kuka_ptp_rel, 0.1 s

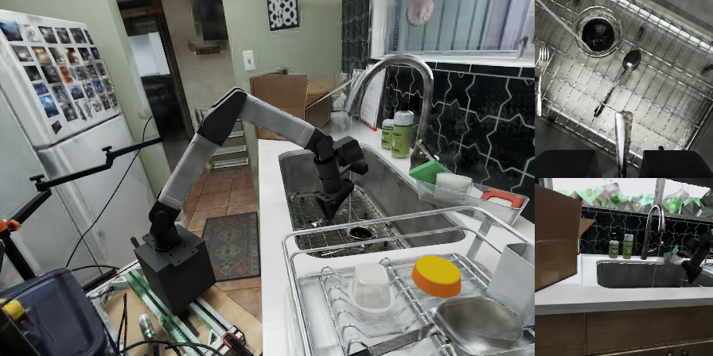R joints -37 132 98 -41 -8 -20, 371 -274 221, 30 -5 -95, -28 -96 -3, 7. Camera -195 -624 687, 62 65 -43, 67 -73 -13

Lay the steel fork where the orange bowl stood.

PTP_REL {A1 0.59, A2 -2.22, A3 -1.17, A4 -1.96, A5 -0.74, A6 -3.44}
GRIP(0.0)
